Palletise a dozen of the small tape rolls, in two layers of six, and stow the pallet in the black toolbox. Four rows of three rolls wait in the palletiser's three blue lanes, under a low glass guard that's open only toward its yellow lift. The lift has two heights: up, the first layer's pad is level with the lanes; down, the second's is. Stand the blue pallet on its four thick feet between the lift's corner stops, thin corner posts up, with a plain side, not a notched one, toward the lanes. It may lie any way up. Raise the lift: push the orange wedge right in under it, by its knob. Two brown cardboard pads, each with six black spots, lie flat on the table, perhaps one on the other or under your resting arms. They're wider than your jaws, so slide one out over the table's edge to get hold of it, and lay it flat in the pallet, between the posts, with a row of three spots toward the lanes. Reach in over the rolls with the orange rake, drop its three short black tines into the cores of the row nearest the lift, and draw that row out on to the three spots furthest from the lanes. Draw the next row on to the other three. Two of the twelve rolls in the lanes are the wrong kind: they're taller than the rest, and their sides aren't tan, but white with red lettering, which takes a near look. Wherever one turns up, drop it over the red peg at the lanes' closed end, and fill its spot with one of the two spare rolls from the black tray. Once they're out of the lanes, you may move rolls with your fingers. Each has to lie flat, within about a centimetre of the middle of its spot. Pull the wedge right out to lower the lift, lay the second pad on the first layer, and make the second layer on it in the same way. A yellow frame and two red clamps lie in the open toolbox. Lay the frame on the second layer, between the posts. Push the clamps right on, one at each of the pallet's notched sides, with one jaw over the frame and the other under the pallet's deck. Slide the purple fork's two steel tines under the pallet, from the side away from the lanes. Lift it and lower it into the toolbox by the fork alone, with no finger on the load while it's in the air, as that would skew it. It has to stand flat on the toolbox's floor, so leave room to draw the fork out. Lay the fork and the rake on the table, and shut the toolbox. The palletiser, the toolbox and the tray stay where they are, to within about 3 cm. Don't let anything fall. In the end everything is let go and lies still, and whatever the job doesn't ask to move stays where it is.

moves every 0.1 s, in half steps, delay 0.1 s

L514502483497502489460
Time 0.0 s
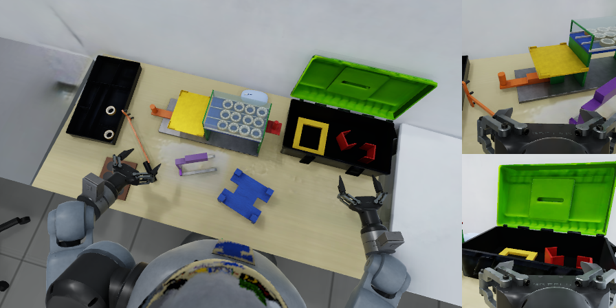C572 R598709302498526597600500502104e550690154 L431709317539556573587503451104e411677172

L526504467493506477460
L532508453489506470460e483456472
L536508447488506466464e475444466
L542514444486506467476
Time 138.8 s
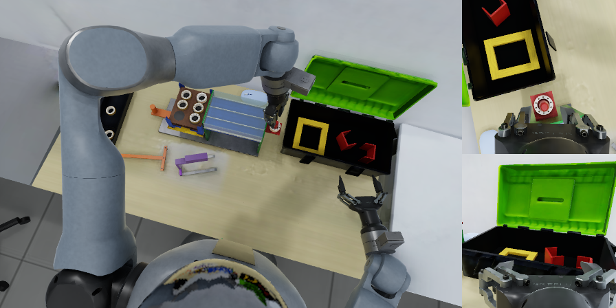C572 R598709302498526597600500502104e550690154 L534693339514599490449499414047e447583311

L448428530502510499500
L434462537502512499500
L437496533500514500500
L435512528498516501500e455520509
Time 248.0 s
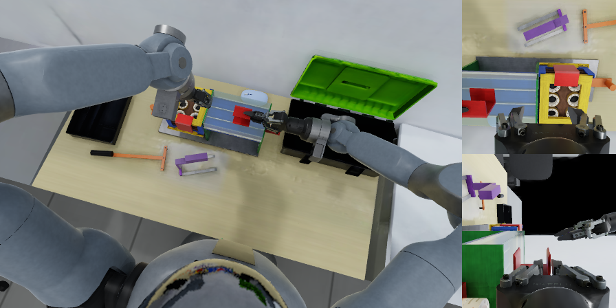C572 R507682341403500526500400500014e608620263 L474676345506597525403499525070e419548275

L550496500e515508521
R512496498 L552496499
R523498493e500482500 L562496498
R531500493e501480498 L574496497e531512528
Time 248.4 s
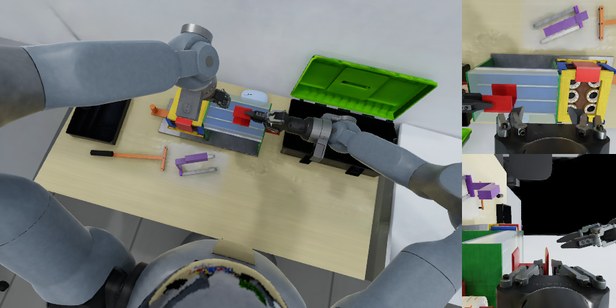C572 R508681341403499526501400500014e609620262 L486675344506597525403499525070e426548279

R522502496 L550498500e505520530
R538498493499502498500 L554498499
R559496489497504497500 L565496500
R571492487495504497500 L575494499e529520533
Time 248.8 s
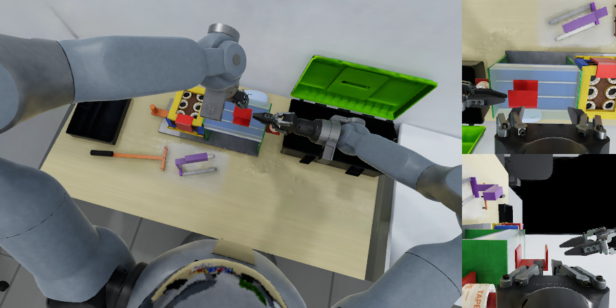C572 R516681339404500527500400500014e610616261 L498674344506597525403499525070e431550283

R547494488e507474488 L550496500e501528537
R546486499493510496500e509456481 L525500499
R556478504486516489500 L504500501
R561470501485516492500
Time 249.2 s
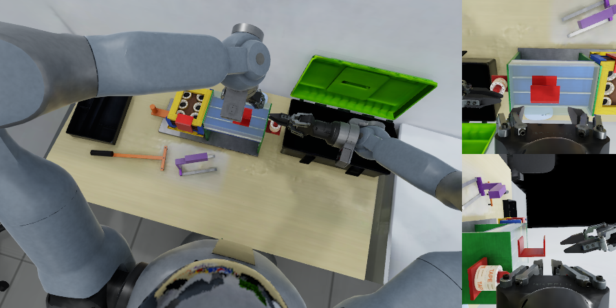C572 R528680339406505533497400506014e614610255 L507673343506597525403499526070e434554288

R558472497483518493500 Le476518518
R561476496483520491500 Le473522523
R551476495485516492500e504442459
R552482491485516492500e501442460
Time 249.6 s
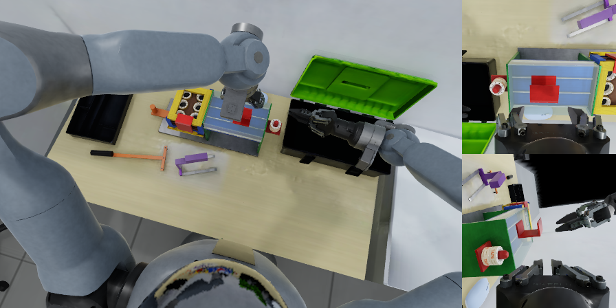C572 R542675340412516545492402519014e618599243 L507673343506597525403499526070e431556290

R558486485482518489500
R550486487485516492500 Le485514513
R547488484486516494500 Le483516513
R558494478483520491500
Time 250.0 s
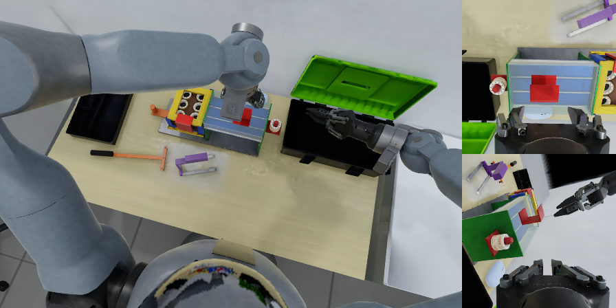C572 R553672338420528553488406531014e618588234 L507673344506597526403499526070e430557291

R547496482485516492500
R544494481487514491500
R558500477483518491500
R547498482487516491500 Le490510507
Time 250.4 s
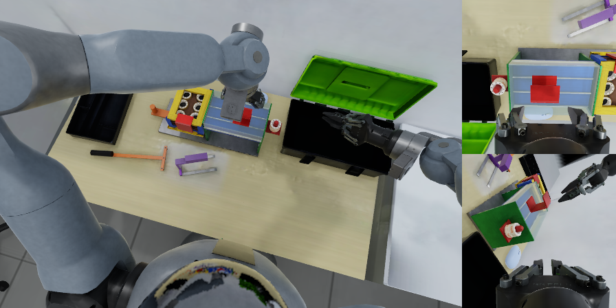C572 R565672335430540559487411544014e617580225 L507673343506597525403499526070e429558292

R546498478485516492500e498478451 Le488512510
R554500471483520491500e497478440
R546496478488516493500
R541496475485516492500
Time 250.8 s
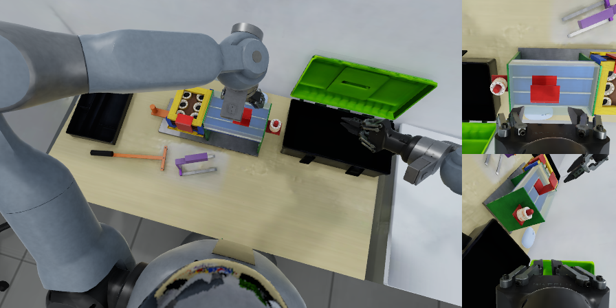C572 R577672330441551563488418556014e616574215 L507673343506597525403499526070e428559294

R553500469482520489500
R544498472487514491500e496490451
R543502470485516492500e503500447
R553498468483520493500 Le492508507
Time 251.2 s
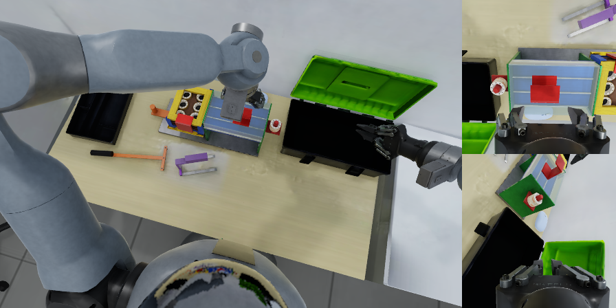C572 R588673325454562563491426566014e612568209 L507673343506597525403499526070e428560294

R542494473487514491500 Le490510507
R545500470487516491500
R551502462483520491500e483484465
R544502466484516490500e492492465
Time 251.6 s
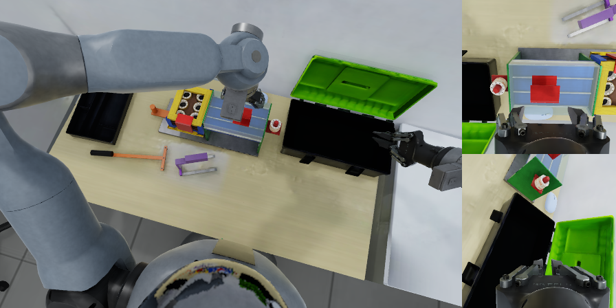C572 R599673318467572561496434575014e608563204 L507673343506597525403499526070e427561295

R538496468488516493500
R546500457483518493500
R544500460484516490500
R544500458486516489500e476480484
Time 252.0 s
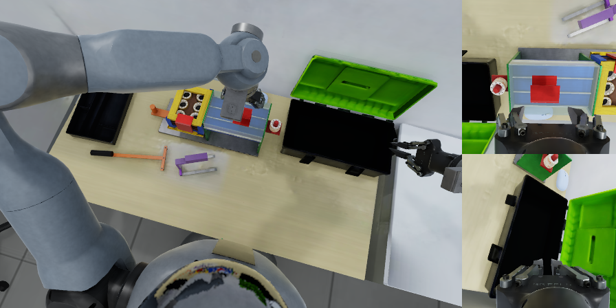C572 R609673311479580556503443582014e604559199 L507673343506597525403499526070e427561295

R543502449483518491500e478482482
R541502454485518492500
R541500454487516491500
R541502448483518493500
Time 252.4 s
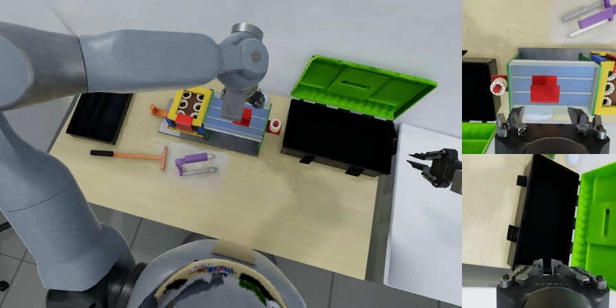C572 R619673301492587549510452587014e598554196 L507673343506597525403499526070e427561295

R540500451485516492500
R522500470492508494500
R515504475493508496500 Le493508504
R517502472491508497500 Le492508507
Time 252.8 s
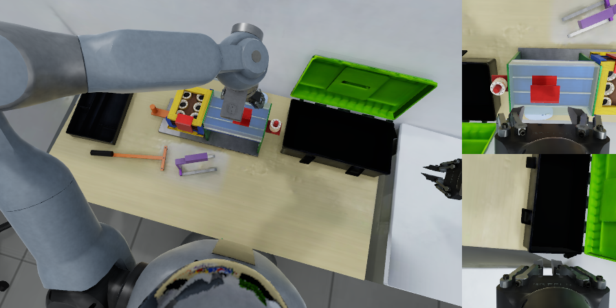C572 R626673293501591541517459590014e594551196 L507673343506597525403499526070e427561295

R517502474493508498500
R515500481495506497500e498498492
R511500482495506497500
R509500487
